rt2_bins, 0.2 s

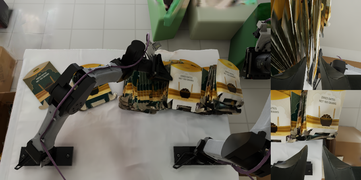R 267 -434 246, 47 1 -88, 0 -100 -1, 27. L 317 -190 89, -6 -96 -27, -13 -27 95, 24. Camera -32 -33 898, 34 -2 -94, 0 -100 2

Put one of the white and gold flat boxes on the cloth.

0 128 128 128 128 128 128 178 128 127 128 128 129 128 186
